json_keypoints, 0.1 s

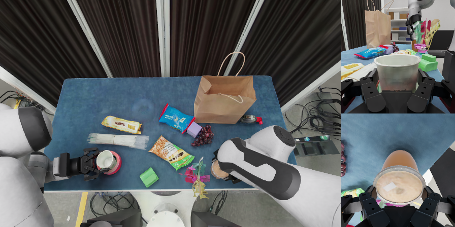R 285 -222 85, -16 32 -93, -85 -53 -3, 72. L 305 265 57, 24 -97 -4, -97 -24 0, 65. Camera 179 -33 869, 41 3 -91, 4 -100 -1
{"right": {"points": [304.7, -260.8, 196.8, 324.1, -198.3, 86.3, 246.3, -246.7, 83.2]}, "left": {"points": [276.6, 381.2, 61.9, 263.7, 254.7, 57.1, 346.3, 274.8, 57.3]}}

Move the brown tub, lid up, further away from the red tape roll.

{"right": {"points": [313.8, -261.7, 187.3, 313.2, -212.8, 74.8, 270.3, -240.7, 74.6]}, "left": {"points": [276.5, 380.4, 62.8, 263.0, 253.8, 58.8, 345.7, 273.6, 58.9]}}
